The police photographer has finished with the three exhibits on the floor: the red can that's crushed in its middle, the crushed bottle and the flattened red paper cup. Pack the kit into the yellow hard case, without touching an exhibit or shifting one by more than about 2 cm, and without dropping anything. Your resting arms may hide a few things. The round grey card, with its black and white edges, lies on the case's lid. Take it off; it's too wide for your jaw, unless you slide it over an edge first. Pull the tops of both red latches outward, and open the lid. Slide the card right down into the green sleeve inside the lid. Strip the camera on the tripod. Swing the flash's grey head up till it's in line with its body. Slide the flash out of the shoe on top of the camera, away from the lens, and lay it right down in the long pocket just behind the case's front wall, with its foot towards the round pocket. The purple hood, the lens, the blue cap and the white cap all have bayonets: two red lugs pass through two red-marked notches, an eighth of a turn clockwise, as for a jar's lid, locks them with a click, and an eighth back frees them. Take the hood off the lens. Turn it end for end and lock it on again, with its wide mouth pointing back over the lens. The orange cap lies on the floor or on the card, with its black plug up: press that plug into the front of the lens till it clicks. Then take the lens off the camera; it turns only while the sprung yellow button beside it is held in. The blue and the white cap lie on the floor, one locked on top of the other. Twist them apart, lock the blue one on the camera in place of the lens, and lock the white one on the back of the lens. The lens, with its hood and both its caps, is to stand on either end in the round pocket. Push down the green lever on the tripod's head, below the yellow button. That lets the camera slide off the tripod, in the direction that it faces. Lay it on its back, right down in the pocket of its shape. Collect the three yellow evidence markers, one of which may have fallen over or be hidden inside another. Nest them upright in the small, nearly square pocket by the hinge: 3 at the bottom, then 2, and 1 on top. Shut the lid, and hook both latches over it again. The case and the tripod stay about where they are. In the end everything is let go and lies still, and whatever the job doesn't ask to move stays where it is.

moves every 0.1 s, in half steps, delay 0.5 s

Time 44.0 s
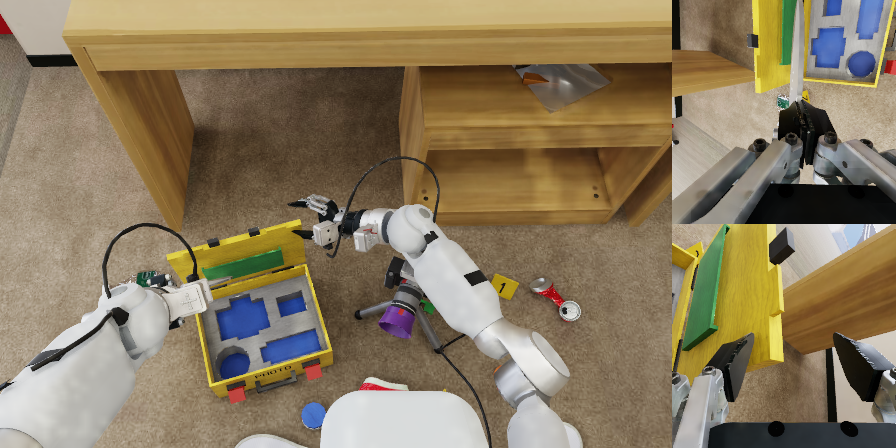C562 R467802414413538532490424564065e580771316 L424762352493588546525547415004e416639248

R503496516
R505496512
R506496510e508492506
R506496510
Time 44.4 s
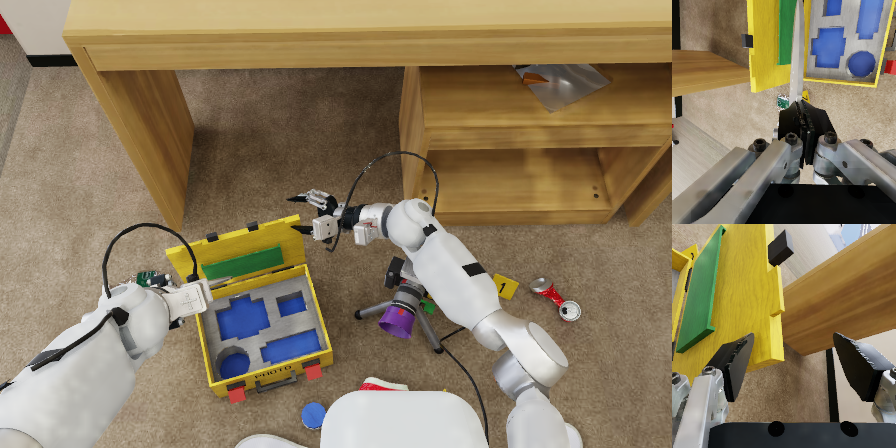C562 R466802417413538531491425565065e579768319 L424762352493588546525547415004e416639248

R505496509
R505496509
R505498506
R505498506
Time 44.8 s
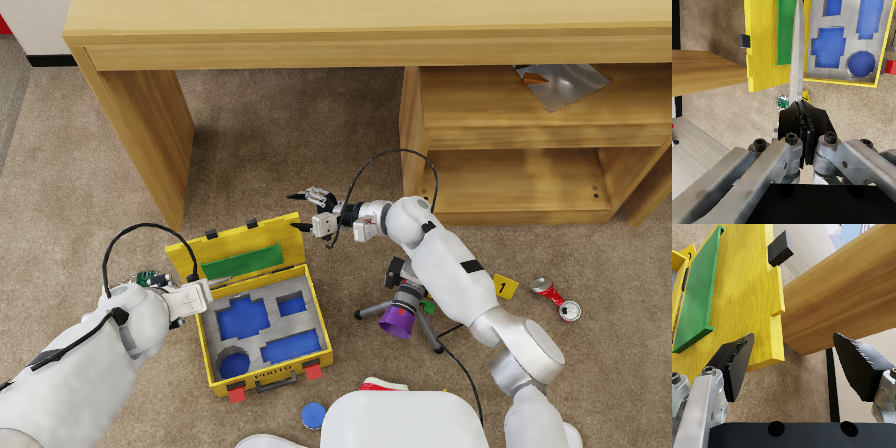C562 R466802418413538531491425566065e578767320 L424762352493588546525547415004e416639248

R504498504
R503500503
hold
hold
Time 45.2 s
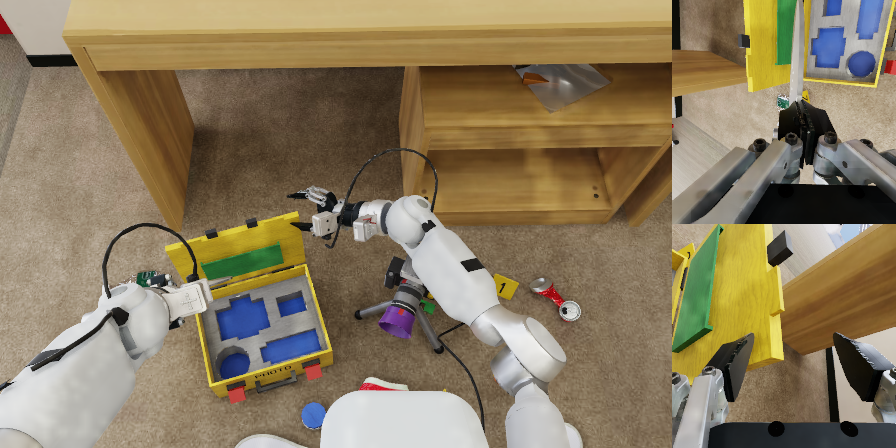C562 R466802418413538531491425566065e579767320 L424762352493588546525547415004e416639248

hold
R543484476 L517518552486500496497
R585466454 L535534603475500493497
R601474430491518505460 L542536639474500491497
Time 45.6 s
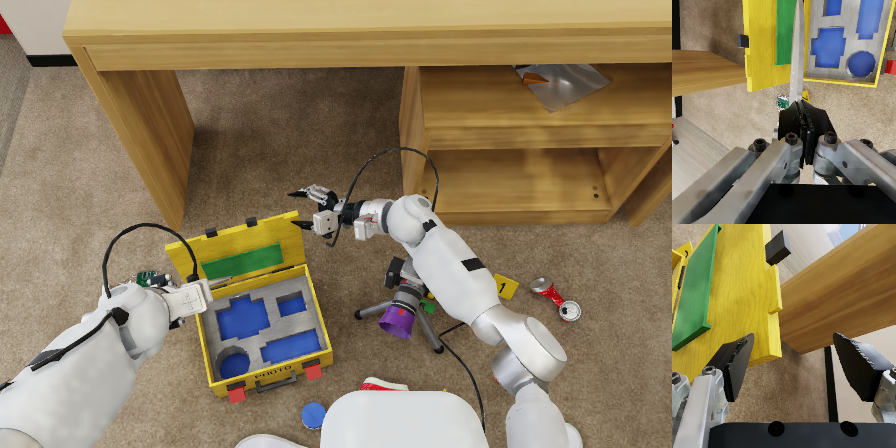C562 R468801419413537532492425566064e584768317 L424763353493589544525544414004e416639257

R585488415484534512460 L542534641471500491497
R562504383479540519460 L538536643471500491497e529562677
R558508379476546524477 L539534647474500491497e536580671
R556512373477548528488 L526544614483498493497
R556512373480550531500 L516550585492500497497
R559514376482550534500 L504536534
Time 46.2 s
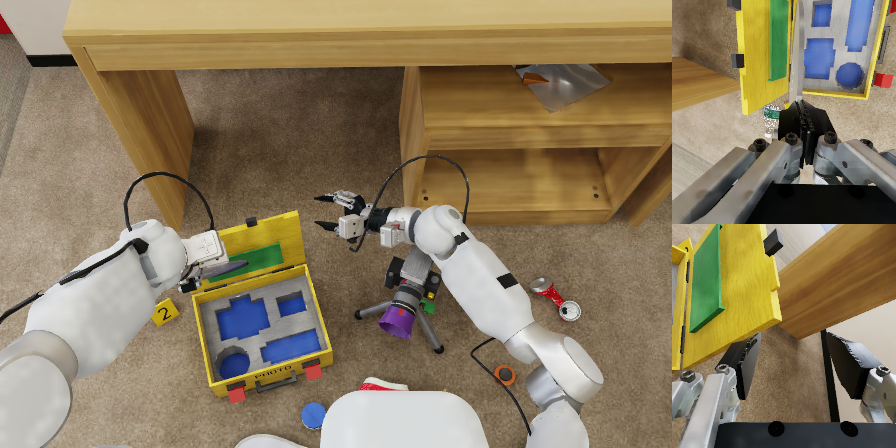C562 R487797409419536546509430571029e599774302 L433772376499597523527522406004e419646285

R561516379485548537500 L502512514
R572524391488548540500 L503496503
R578528401489548542500e465500312
R584534417493546543500e452490328 L504500499
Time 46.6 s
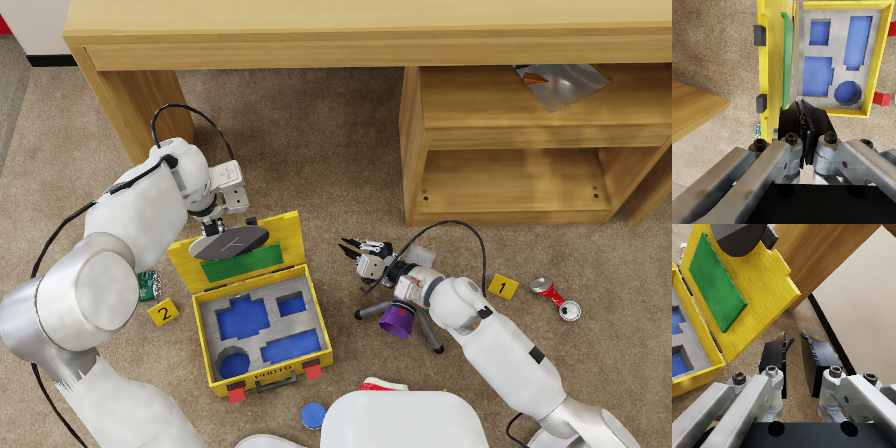C562 R500798391432530567544444570012e610782275 L437780394502599512528511405004e424655306

R593534433496546546500 L504500499
R608546453500546548500
R616552465504544547500
R571542480501526526500
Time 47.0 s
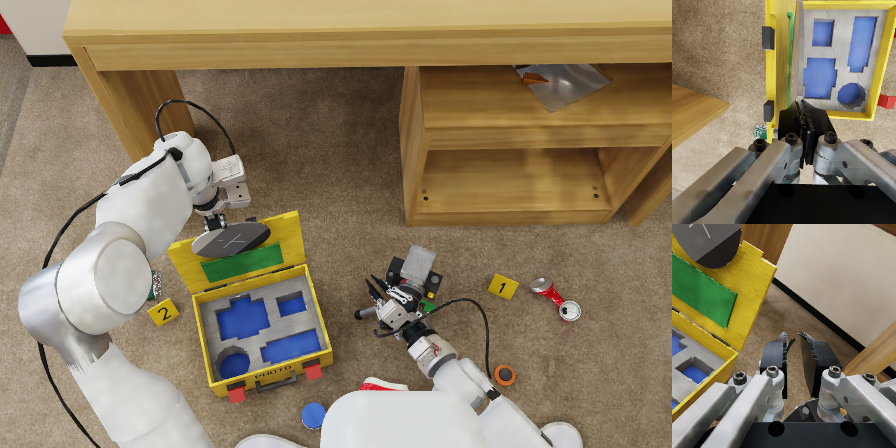C562 R518801371456517588582468547012e607785237 L437781396502599511528510405004e425658311

R522524489498508507500
R497500497
R497498497
R495498497
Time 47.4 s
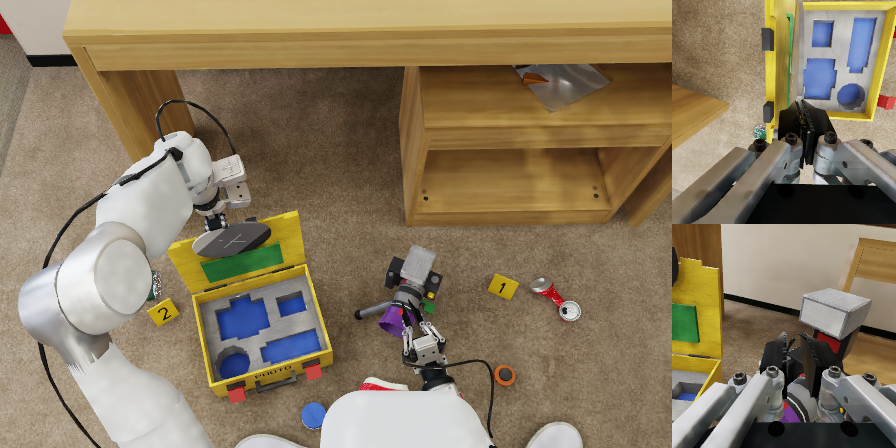C562 R537806363479505598598495521012e601783218 L437781396503599511528510405004e425658311

R495498497
R496498498
hold
hold
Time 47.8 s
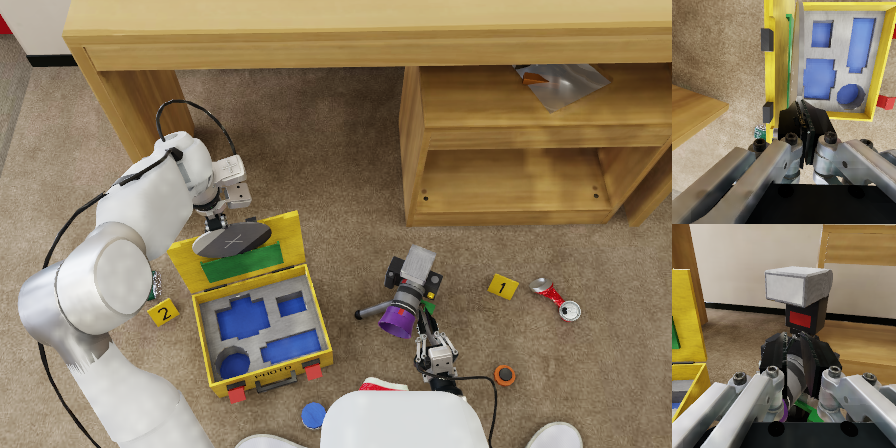C562 R540809362483505598598497517012e598782214 L437781396503599511528510405004e425658311

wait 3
L500502506
L499504511
L499506514
L498506513
L499506514
L498506513
L498508513497498500497
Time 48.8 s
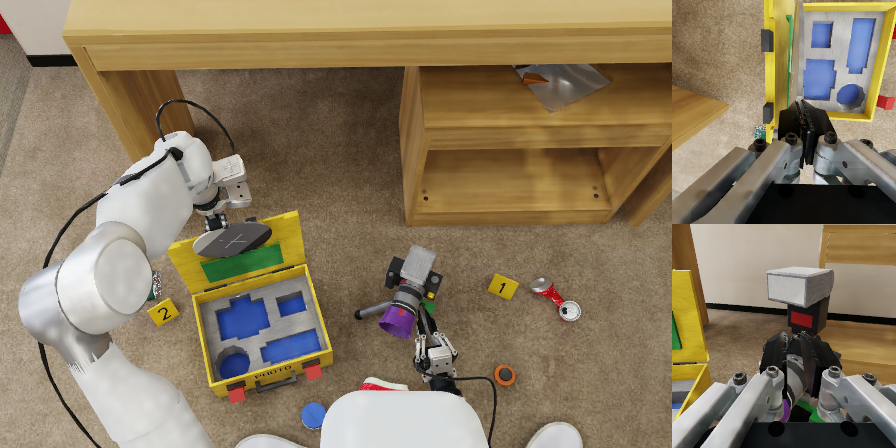C562 R540809362482505598598498518012e598782214 L437781397503599511528510404004e425659311

L498510513
L498508513
L497510508
L497512508500500500497
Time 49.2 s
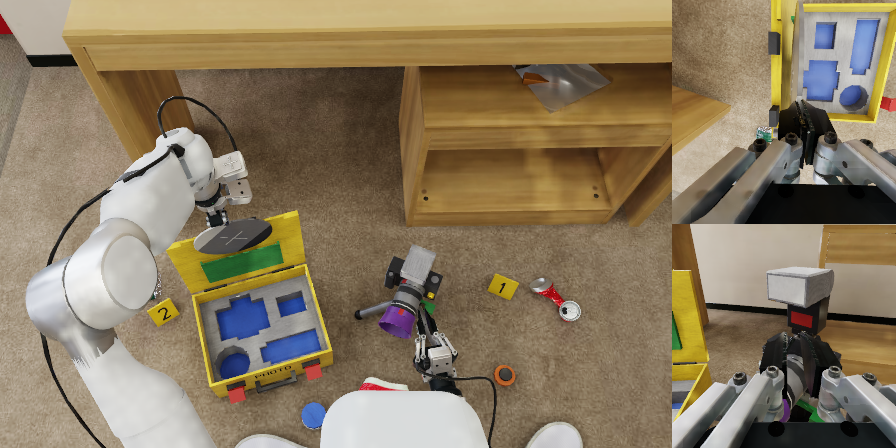C562 R540809362482505598598498518012e598782214 L438782399503599511528509404004e426661313

L495512507
L497512505497500500497
L497514505
L497514505
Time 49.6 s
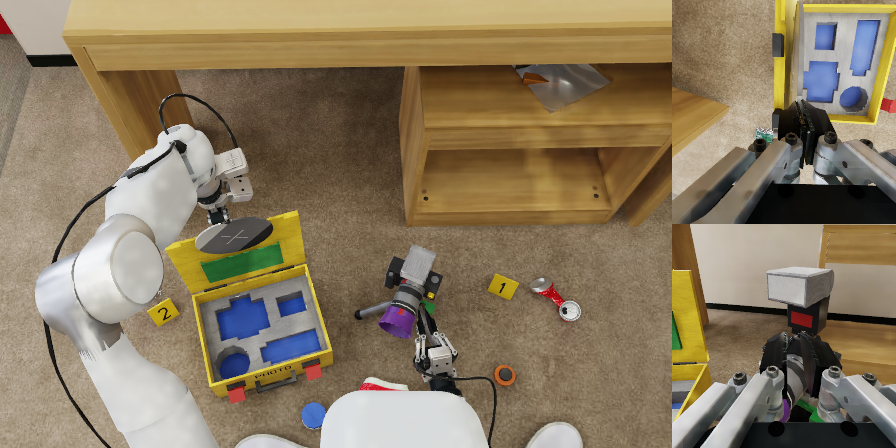C562 R540809362482505598598498518012e598782214 L438784400503600509529508404004e427663315

L497512505497500500497
L497514508
L498512507
L497512505497500500497
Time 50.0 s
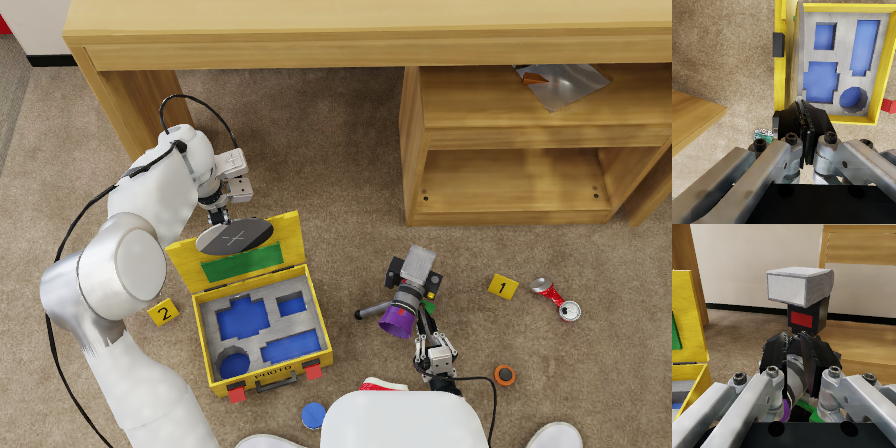C562 R540809362482505598598498518012e598782214 L437787401504600508528506404004e427665317

L498514507496500498497
L495514507
L497514505497498500497
L497514505496500498497
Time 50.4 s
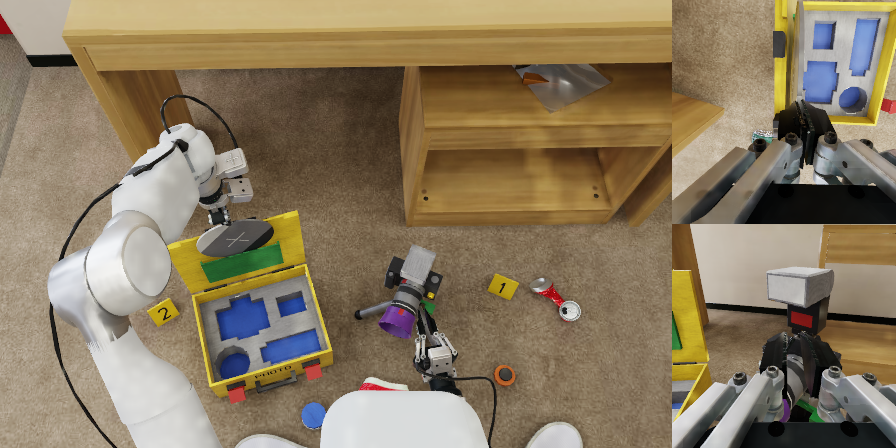C562 R540809362482505598598498518012e598782214 L437789401504600506528504404004e428667319

L497514505
L496514504
L497514503497498500497
L497514503
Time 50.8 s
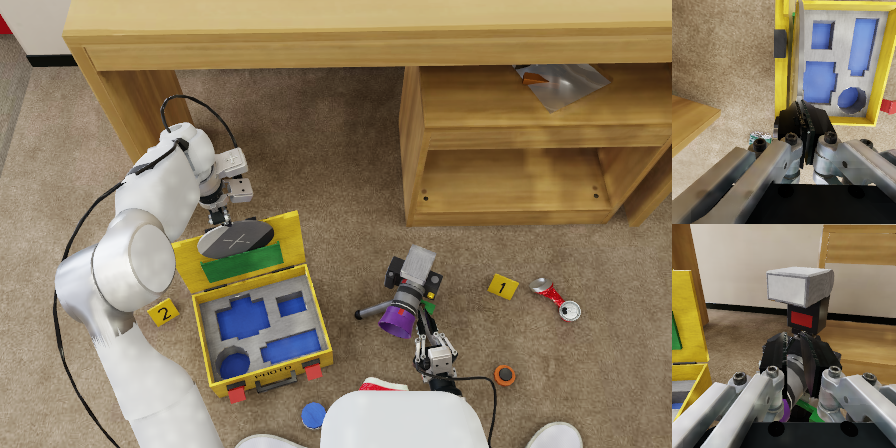C562 R540809362482505598598498518012e598782214 L437791402505600504528502404004e428670321

L497514503
L499516501
L499514501
L499514501
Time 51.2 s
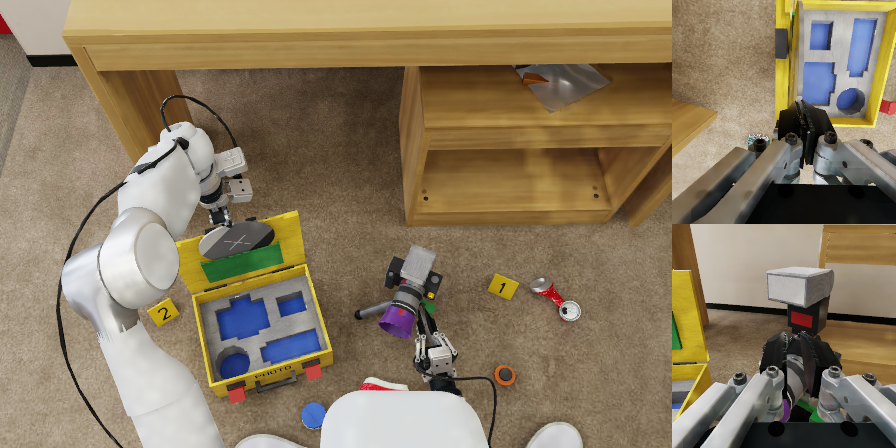C562 R540809362482505598598498518012e598782214 L437793403506600502528500404004e429672323

L499516501
L499516501
L499516501
L500516500
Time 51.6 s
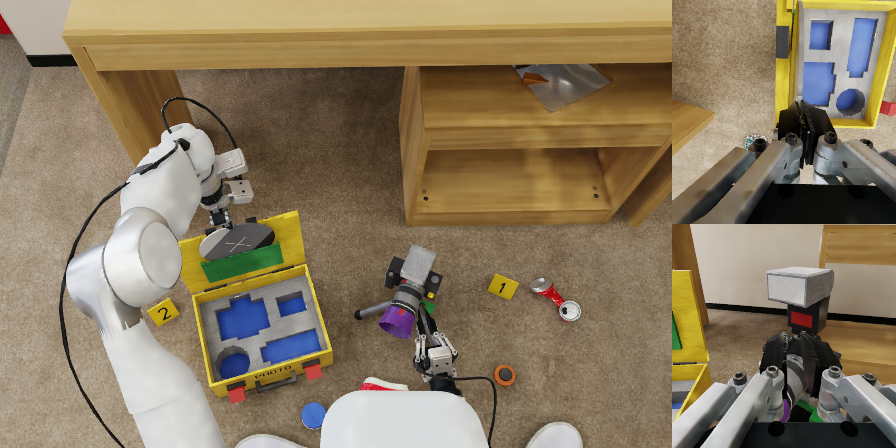C562 R540809362482505598598498518012e598782214 L437796403506600501529499404004e429674324

L500514500
L499514499
L499516499
L499516499
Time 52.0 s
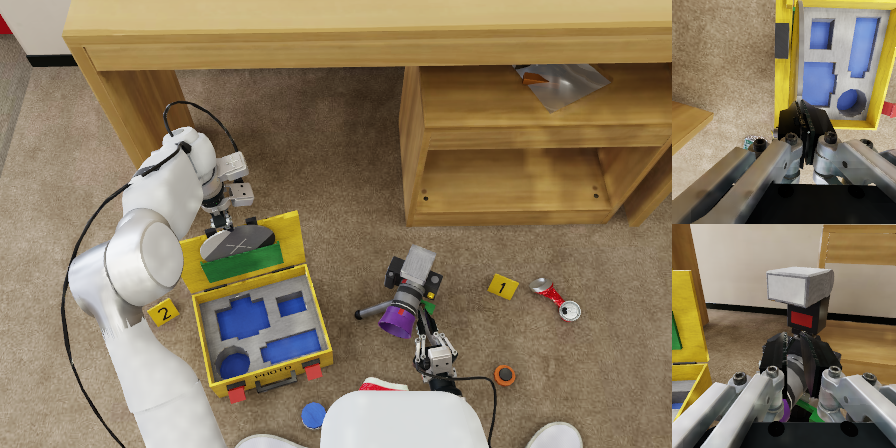C562 R540809362482505598598498518012e598782214 L437798403506600501529499404004e429675325

L499518496
L499518496501500501497
L500518494
L498514494e487508498
